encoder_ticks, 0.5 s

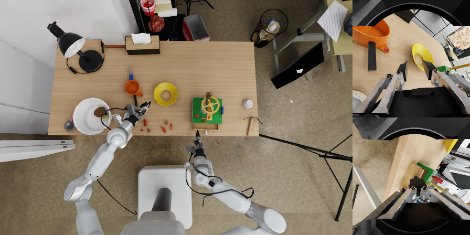R joints -11 22 -48 125 -40 -43 -37, 522 -247 43, 82 -3 -58, 54 40 74, 3. L joints 16 -55 16 -88 -109 23 -34, 701 61 89, 72 -47 -51, -4 -76 64, 39. Camera 474 -110 1127, 13 0 -99, -2 -100 0
1919,2294,1505,3468,1598,1559,1626,3,2235,1422,2231,1044,803,2309,1659,39

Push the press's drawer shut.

1846,2314,1547,3431,1553,1558,1693,3,2224,1388,2235,1103,791,2305,1680,40
